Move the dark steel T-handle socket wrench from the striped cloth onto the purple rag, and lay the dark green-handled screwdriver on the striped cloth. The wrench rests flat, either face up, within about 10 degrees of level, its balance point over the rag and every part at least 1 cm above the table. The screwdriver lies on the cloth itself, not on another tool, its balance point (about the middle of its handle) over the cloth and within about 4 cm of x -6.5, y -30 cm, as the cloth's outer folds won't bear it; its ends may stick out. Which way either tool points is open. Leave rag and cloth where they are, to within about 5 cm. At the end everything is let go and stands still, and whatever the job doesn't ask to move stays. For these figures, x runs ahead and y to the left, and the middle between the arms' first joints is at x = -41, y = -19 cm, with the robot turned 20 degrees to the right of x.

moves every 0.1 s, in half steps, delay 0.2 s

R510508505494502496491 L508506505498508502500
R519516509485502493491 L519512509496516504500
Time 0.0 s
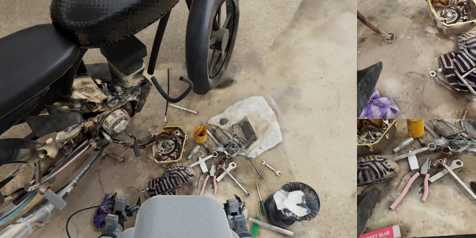C561 R555819329488561579599499516101e583740188 L451816331513558580599498485102e424741187

R532520522479504490478 L529520518494526506490
R540526529475506484483 L538526521490532507490
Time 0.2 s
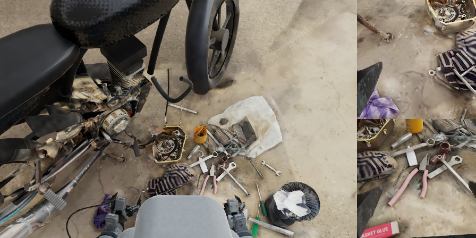C561 R556821329490565576599498515095e583742189 L452817332516559579598499481102e421742189

R545526535475506484473 L540526525491534509486
R541526533475506484481e623526613 L542524527493534509491
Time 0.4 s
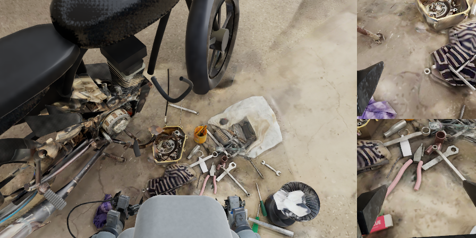C561 R562826331497575566599493513077e583748195 L457821334526563573594501466092e414745196

R546532531473506484474e712486670 L544528525493534509488
R552542524468500478483e713458710 L544532525491534509491e441526589
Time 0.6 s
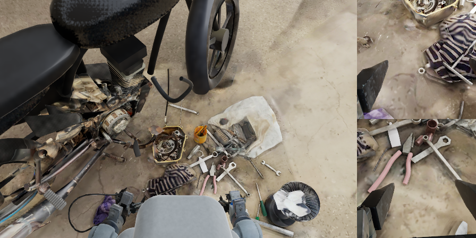C561 R565828334501579562599492510065e592749203 L460823336531566569590502457087e410747201

R562546519466502477478e654454703 L546534525490534507487e447526592
R572546519468502476485e602456679 L546536525492534507491
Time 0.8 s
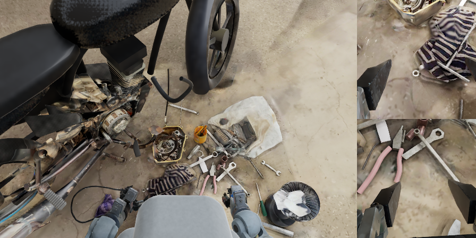C561 R570833335507587549599487509048e614746226 L466827338539570560583503444078e403751212

R550524522483500485491 L529526516496520506494
R543524515485500489489 L529526514496518506490
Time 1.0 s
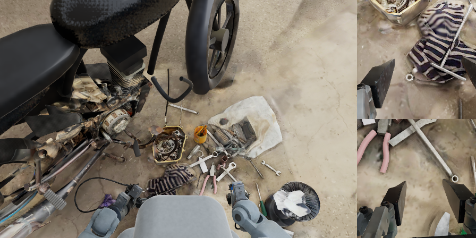C561 R576837336513590541598481510038e621743237 L470830340543572555577503436072e401753218

R550538504479502488491e527472588 L541536511492524505491
R559534511481504485494e525468588 L535534517494522504493
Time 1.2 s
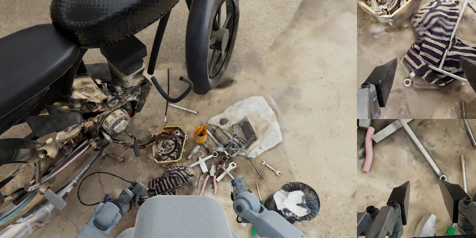C561 R579839337515592536597480511034e625741247 L473833341545573551573504432069e399755224

R561530511483502487494 L535538515494522506488
R563534505483502489500 L543544513492524507490
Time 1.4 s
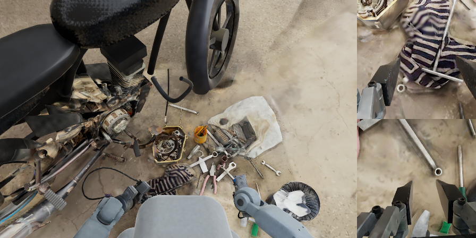C561 R585843338520594529596476511028e627738254 L477836343548575546567503426063e399757231

R568536503483504489500 L545546517494522506493
R542522505489502493500e508472554 L527528512496512504500
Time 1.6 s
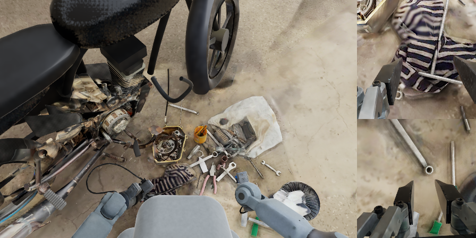C561 R591847338524595522596473512024e629736261 L481840343550577540560502420055e399759238

R539518505491502493500e504480546 L527524506496512502491
R538520501489500493500 L529530508496514502491
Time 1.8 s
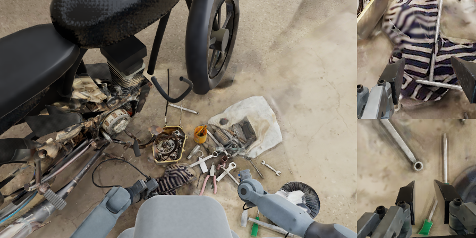C561 R596849338527595518595471512024e629733266 L485844345550579536556502417053e400761243

R540520501489502493500 L531528510496514502494
R530518500492502495500 L523524506496510504500
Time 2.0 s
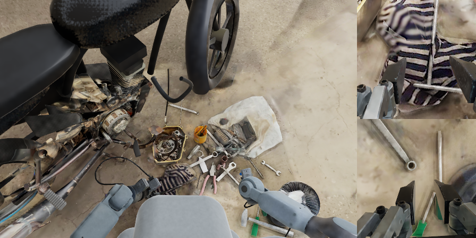C561 R600851338529595514594469513024e630732270 L488846345551579532551502414046e401762247

R524514502494500496500 L519518507498508502500
R516510501e500484530 L514514503498506500500
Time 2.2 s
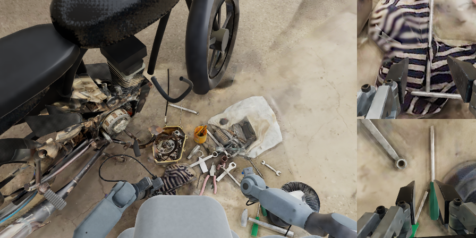C561 R603853338531595510594468513024e629731274 L490849346552581529547501412045e403764252

R512508501496500496500 L508512503498506502495
R516506501496500496500 L510510503500506502495
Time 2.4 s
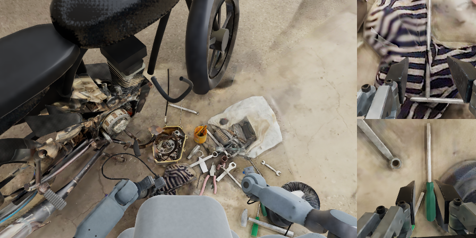C561 R604854338531595509594468513024e629730275 L491850346552581528546501411045e404764253

R514508501496500498500 L512508503500506502500
R514508499496502498500e498484530 L512510501
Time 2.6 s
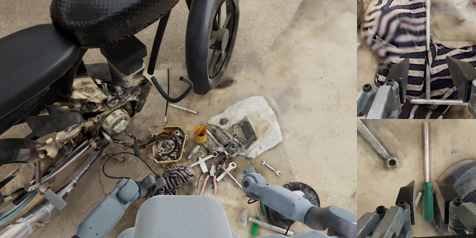C561 R605855338532594508593467513024e629729277 L492851347552581526544501410042e404764255

R512508501496502496500e497482534 L512510503498504500500
R512504505 L508510501
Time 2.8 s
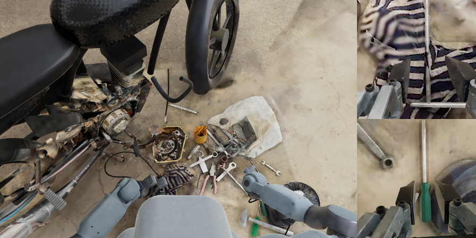C561 R607856337532594506594467513024e629728279 L493852347552582525543501410041e405765256

R506502502 L504504504
hold
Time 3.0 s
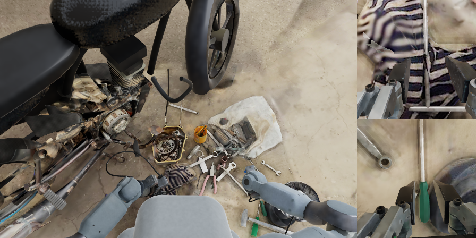C561 R608856338534594505593466513024e629727281 L494853347552582524542500409041e406765257

hold
hold
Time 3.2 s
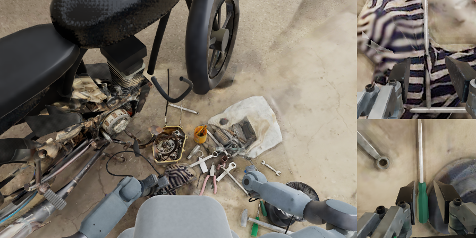C561 R608856337534594505593466513024e629727282 L494853347552582524542500409041e406765257

hold
R502504502 L504504502
R502508500 L506510502
R502510500 L506510502
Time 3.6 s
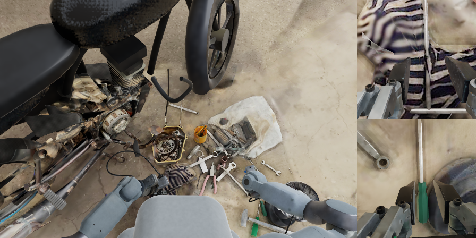C561 R608857337534594505593466513024e629727282 L495854347552582524542500409041e406765258

R502510498498500500495e498486524 L504512504500502500495
R504512496498500500495e498480530 L504512506500502500495
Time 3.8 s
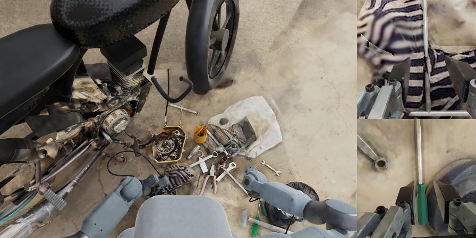C561 R608858337534594505593466513023e628727283 L496855347552582524541500409040e407766258

R506506502 L504510504
R504508500 L506510502
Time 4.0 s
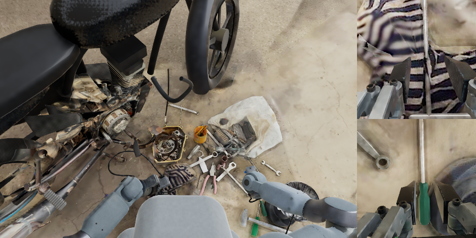C561 R609859337534594505593466513020e628726285 L496856348552582523541500409037e408766259

R500510498 L508510501
R502510500e496488520 L506510502
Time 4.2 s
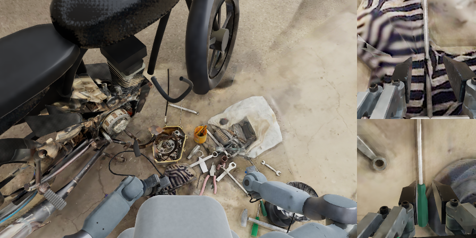C561 R609859337534594505593466513019e628725286 L497857348553582523541500409036e409767259

R502510496e496486524 L504510504500500502494
R506508500 L504512506500500502494
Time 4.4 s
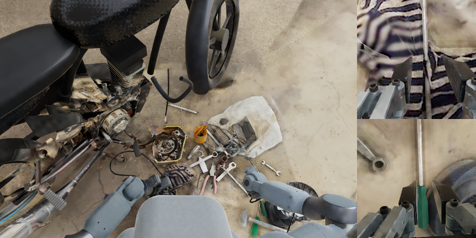C561 R609861337534594504593466513019e627724288 L498858348552582523541500409036e409767260

R504508500 L506510506502500500495
R502510500 L504510504
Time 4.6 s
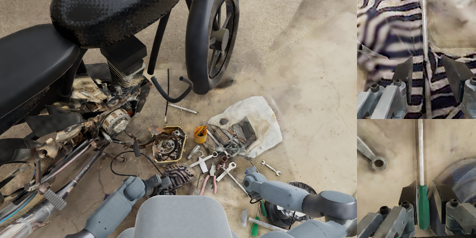C561 R610861337534594504593466513019e627724289 L498859348552582523540500409032e410767260

R502510500e494492521 L504512502
R502510496e494488523 L506512502
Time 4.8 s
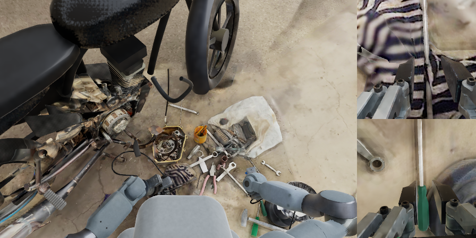C561 R610862337534594505593466513019e627723290 L499860348552582523540500409030e411768261

R504508500500500500500 L506510504
R504510500 L506512506
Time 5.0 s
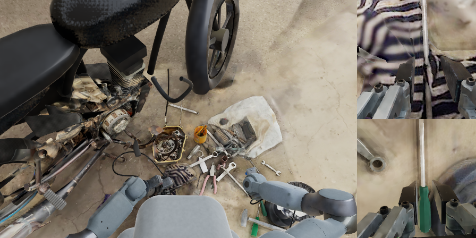C561 R611863337534594505593466513019e626723291 L499861348552582523540500409030e412768261

R502508500 L504510506
R502510498e491496519 L504510504
